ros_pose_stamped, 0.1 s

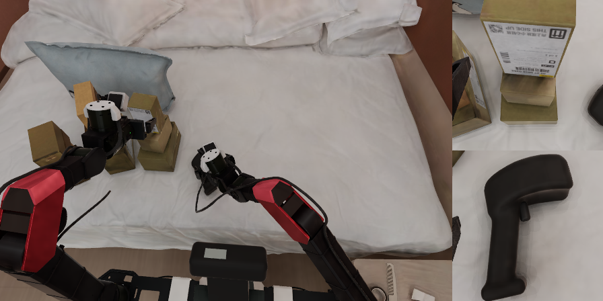R 431 96 131, 70 37 -61, 49 -87 3, 101. L 455 305 326, 86 -3 -50, -4 -100 -1, 99. Camera 3 -6 919, 52 6 -85, 8 -100 -2
right_pose: {position: {x: 0.4308, y: 0.0965, z: 0.1307}, orientation: {x: -0.866, y: -0.232, z: -0.432, w: 0.099}}
right_gripper: {position: 0.1010}
left_pose: {position: {x: 0.4547, y: 0.3048, z: 0.3258}, orientation: {x: 0.867, y: -0.022, z: 0.498, w: 0.004}}
left_gripper: {position: 0.0994}

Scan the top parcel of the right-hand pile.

right_pose: {position: {x: 0.4311, y: 0.0964, z: 0.1303}, orientation: {x: -0.866, y: -0.232, z: -0.432, w: 0.099}}
left_pose: {position: {x: 0.4716, y: 0.3125, z: 0.3376}, orientation: {x: 0.855, y: -0.030, z: 0.517, w: 0.015}}
left_gripper: {position: 0.1006}
